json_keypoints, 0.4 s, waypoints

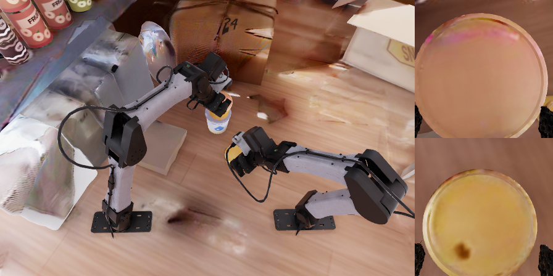R 219 -109 53, 39 36 -85, 67 -74 0, 92. L 374 -10 181, 32 -27 -91, -65 -76 0, 92. Camera -199 17 900, 52 0 -86, -1 -100 -1
{"right": {"points": [171.9, -151.5, 154.9, 181.1, -67.3, 53.0, 256.7, -150.4, 53.1]}, "left": {"points": [335.3, 22.5, 290.1, 337.7, -53.0, 181.2, 410.3, 32.9, 181.3]}}

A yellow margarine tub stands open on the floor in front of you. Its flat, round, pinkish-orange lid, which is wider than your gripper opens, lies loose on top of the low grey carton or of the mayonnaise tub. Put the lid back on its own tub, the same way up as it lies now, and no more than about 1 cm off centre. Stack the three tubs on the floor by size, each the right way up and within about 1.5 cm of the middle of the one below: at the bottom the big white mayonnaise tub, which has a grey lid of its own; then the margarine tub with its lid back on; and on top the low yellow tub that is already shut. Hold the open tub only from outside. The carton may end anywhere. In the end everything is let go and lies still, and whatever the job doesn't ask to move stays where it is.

{"right": {"points": [185.5, -136.9, 142.7, 197.2, -49.3, 43.5, 273.6, -133.9, 43.3]}, "left": {"points": [335.3, 23.2, 288.3, 338.4, -50.9, 179.2, 408.9, 33.1, 179.3]}}
